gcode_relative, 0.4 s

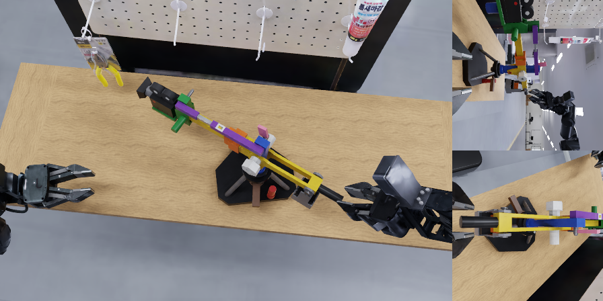R 382 -213 336, 29 60 -75, 89 -45 -1, 26. L 385 313 250, 18 -98 5, -98 -18 -1, 33. Camera 136 -7 1164, 36 4 -93, 11 -99 0

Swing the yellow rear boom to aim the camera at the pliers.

T1 G91 G1 X0.0 Y-0.5 Z0.9 A0.0 B-0.1 C-0.1 S26.8
